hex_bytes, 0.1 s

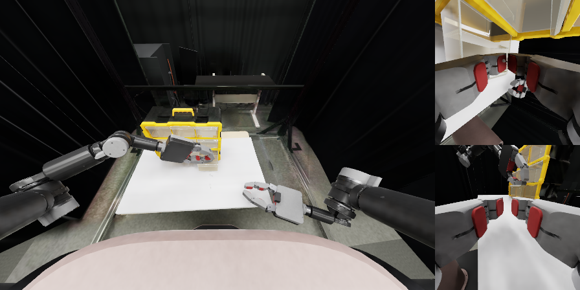R 143 624 245, -93 4 36, 36 0 93, 24. L -23 563 399, 80 57 19, 56 -82 7, 9. Base. Camera 681, 0 75 66, 100 0 0

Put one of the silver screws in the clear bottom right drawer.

800800800800800800C538047CE81487B809813EA5800800800
